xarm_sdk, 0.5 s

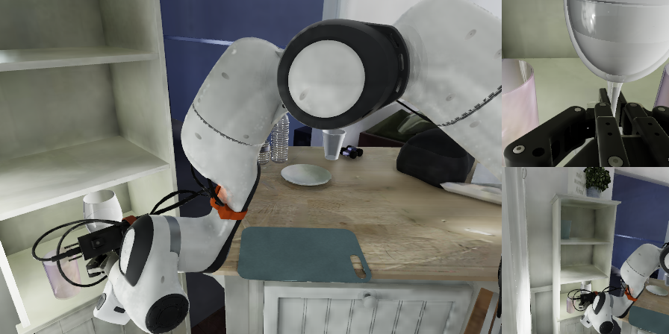R 760 222 7, 96 -17 -23, -18 -98 1, 10. Camera 87 479 496, 61 -68 -40, -74 -67 0
arm.set_servo_cartesian([760.0, 222.4, 7.2, 177.3, -76.7, -7.5])
arm.set_gripper_position(97)

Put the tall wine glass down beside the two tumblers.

arm.set_servo_cartesian([771.6, 229.5, -8.5, 177.7, -77.5, -6.4])
arm.set_gripper_position(1)
